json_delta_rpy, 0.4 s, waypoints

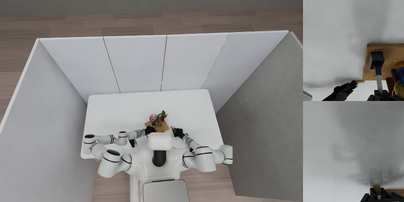R 317 -188 18, 71 47 -53, -56 83 -2, 11. L 291 -14 103, 33 -71 -62, 91 41 1, 9. Camera -120 43 1356, 48 -3 -88, -4 -100 1

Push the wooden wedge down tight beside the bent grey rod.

{"right": {"position": {"x": 0.1, "y": -0.2, "z": 0.1}, "rotation": {"roll": 0.0, "pitch": -0.1, "yaw": 0.0}, "grip": 0.00}, "left": {"position": {"x": -3.9, "y": 9.7, "z": -1.5}, "rotation": {"roll": -4.9, "pitch": -2.1, "yaw": 0.8}, "grip": 0.00}}
